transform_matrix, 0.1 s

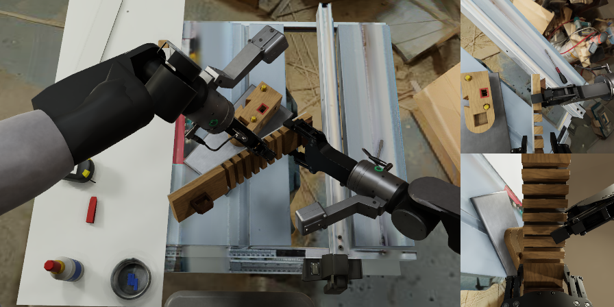R 469 -78 135, 61 70 -37, 42 10 90, 60. L 440 -18 165, -5 -51 -86, -70 -60 39, 38. Camera 172 32 909, 33 0 -95, 1 -100 0
right matrix: -0.667 0.425 0.612 0.469 0.707 0.100 0.700 -0.078 0.236 0.900 -0.367 0.135; gripper: 0.060
left matrix: 0.713 -0.700 -0.050 0.440 -0.621 -0.597 -0.508 -0.018 0.326 0.393 -0.860 0.165; gripper: 0.038

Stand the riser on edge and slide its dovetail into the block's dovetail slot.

right matrix: -0.667 0.424 0.612 0.469 0.707 0.101 0.700 -0.078 0.236 0.900 -0.367 0.135; gripper: 0.019
left matrix: 0.715 -0.698 -0.050 0.441 -0.620 -0.598 -0.507 -0.019 0.324 0.394 -0.860 0.163; gripper: 0.037
